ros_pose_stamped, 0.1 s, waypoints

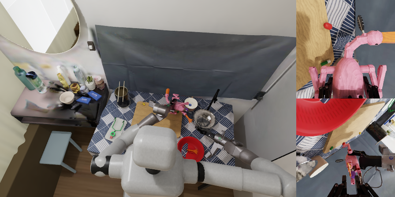R 335 -286 165, 64 65 -42, -30 70 65, 17. L 525 -142 132, 63 -42 -65, 69 -10 72, 62. Camera -181 10 1243, 56 4 -83, 7 -100 0
right_pose: {position: {x: 0.3350, y: -0.2863, z: 0.1650}, orientation: {x: -0.002, y: 0.841, z: 0.385, w: 0.379}}
right_gripper: {position: 0.0173}
left_pose: {position: {x: 0.5247, y: -0.1420, z: 0.1316}, orientation: {x: 0.728, y: 0.545, z: 0.135, w: 0.393}}
left_gripper: {position: 0.0617}

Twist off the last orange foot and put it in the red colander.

right_pose: {position: {x: 0.3708, y: -0.2844, z: 0.1770}, orientation: {x: -0.040, y: 0.798, z: 0.367, w: 0.477}}
right_gripper: {position: 0.0184}
left_pose: {position: {x: 0.5238, y: -0.1476, z: 0.1287}, orientation: {x: 0.714, y: 0.568, z: 0.114, w: 0.393}}
left_gripper: {position: 0.0211}
